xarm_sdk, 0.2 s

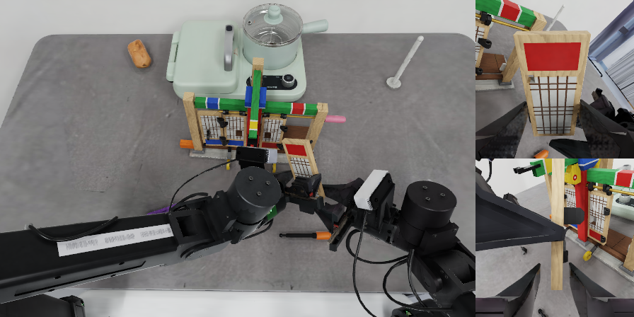R 231 -138 153, 54 77 -35, 76 -62 -19, 30. L 250 -113 186, 61 -69 -39, -43 -70 57, 51. Camera -2 -1 702, 49 1 -87, 1 -100 0
right.set_servo_cartesian([230.8, -138.4, 153.3, -150.8, -66.5, 23.8])
right.set_gripper_position(281)
left.set_servo_cartesian([250.3, -113.3, 185.9, 124.0, -46.1, 15.5])
left.set_gripper_position(473)

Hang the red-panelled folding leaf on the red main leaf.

right.set_servo_cartesian([233.9, -137.4, 153.2, -149.8, -66.7, 22.3])
right.set_gripper_position(0)
left.set_gripper_position(358)
